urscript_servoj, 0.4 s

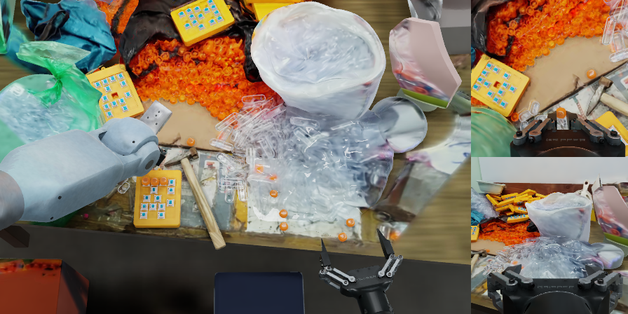R joints -96 77 33 128 9 -15 -4, 420 -205 143, 95 17 -28, 18 -98 2, 104. L joints -46 -66 111 -80 -117 31 -18, 634 186 57, 40 3 -91, -55 -79 -27, 16. Camera 127 6 1205, 39 0 -92, -1 -100 0
servoj([-1.6834, 1.3520, 0.5751, 2.2415, 0.1653, -0.2576, -0.0658]) # right
rq_move(0) # right
servoj([-0.8064, -1.1529, 1.9425, -1.3975, -2.0432, 0.5341, -0.3169]) # left
rq_move(215) # left

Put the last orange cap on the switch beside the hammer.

servoj([-0.9222, -1.2801, 2.1189, -1.4225, -1.6739, 0.5158, 0.1122]) # left
rq_move(226) # left
